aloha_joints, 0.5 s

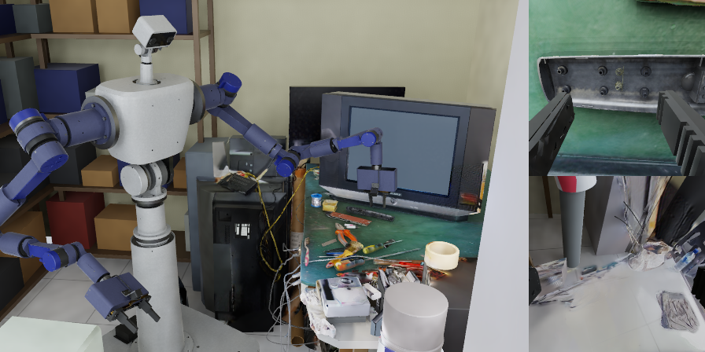R joints -127 67 108 -137 24 34 -11, 397 -417 53, 89 3 -46, 16 -95 26, 82. L joints 32 72 -85 -58 -15 105 87, 564 639 61, 10 1 -99, -98 -14 -10, 44. Base. Camera 1306 -1142 864, -55 76 -34, 81 59 0
[0.554, 1.264, -1.487, -1.017, -0.269, 1.833, 1.523, 0.54, -2.214, 1.167, 1.884, -2.387, 0.411, 0.593, -0.186, 1.00, 0.000, 0.000, 0.000]

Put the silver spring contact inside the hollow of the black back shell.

[0.650, 1.269, -1.544, -1.390, -0.257, 2.002, 1.481, 0.55, -2.214, 1.167, 1.884, -2.387, 0.411, 0.593, -0.186, 1.00, 0.000, 0.000, 0.000]
